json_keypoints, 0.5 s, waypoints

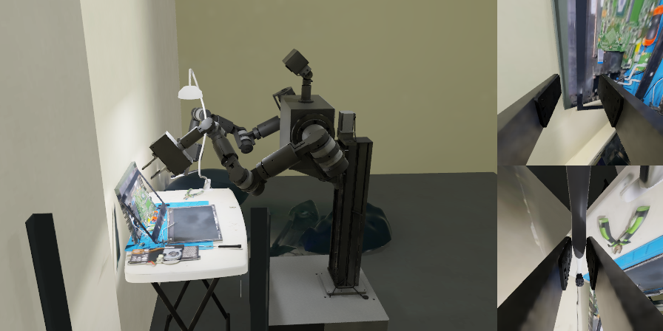R 610 -286 90, 24 22 -95, -70 71 -1, 15. L 710 135 257, 79 0 -62, -62 1 -79, 42. Base. Head 0 46. Camera 428 1773 871, -6 -94 -34, -100 7 0
{"right": {"points": [581.5, -312.2, 204.0, 621.9, -298.3, 90.6, 597.6, -273.6, 90.3]}, "left": {"points": [615.6, 135.1, 330.5, 690.9, 135.0, 232.1, 729.2, 134.6, 281.0]}, "base": [0.0, 0.0, 0.000], "head": [0.000, 0.797]}

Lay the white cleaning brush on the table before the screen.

{"right": {"points": [460.2, -341.5, 254.4, 501.0, -320.7, 142.5, 479.6, -300.6, 142.3]}, "left": {"points": [615.7, 134.9, 330.7, 690.8, 134.9, 232.0, 729.5, 134.4, 281.4]}, "head": [0.000, 0.796]}
